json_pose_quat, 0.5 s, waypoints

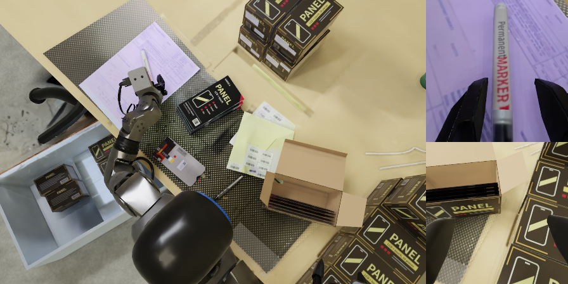R 158 -280 202, 74 30 -60, 34 -94 -4, 82. L 244 385 19, 55 59 -59, 81 -54 22, 41. Camera 80 7 916, 15 13 -98, 65 -76 0
{"right": {"position": [0.158, -0.280, 0.202], "rotation": [0.097, -0.883, -0.147, -0.435], "gripper": 0.082}, "left": {"position": [0.244, 0.385, 0.019], "rotation": [0.123, -0.761, -0.462, -0.438], "gripper": 0.041}}

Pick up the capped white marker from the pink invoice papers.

{"left": {"position": [0.244, 0.383, 0.017], "rotation": [0.122, -0.762, -0.464, -0.436], "gripper": 0.000}}
